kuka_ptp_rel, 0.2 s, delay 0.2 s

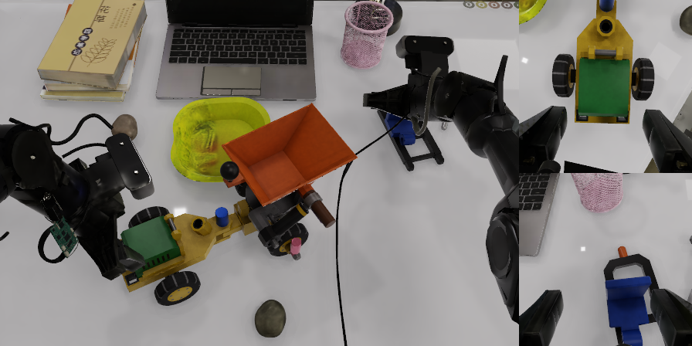R joints -3 126 -101 18 25 -11, 581 -272 81, 65 13 -75, 6 -99 -12, 73. L joints -20 100 -76 -14 63 48, 319 132 129, 12 -29 -95, -90 -43 2, 63. Camera 6 -37 726, 56 -1 -83, -1 -100 0

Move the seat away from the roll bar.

R: PTP_REL {A1 -0.34, A2 0.14, A3 0.48, A4 0.29, A5 -0.48, A6 -0.30}
R: GRIP(72.7)
L: GRIP(63.0)
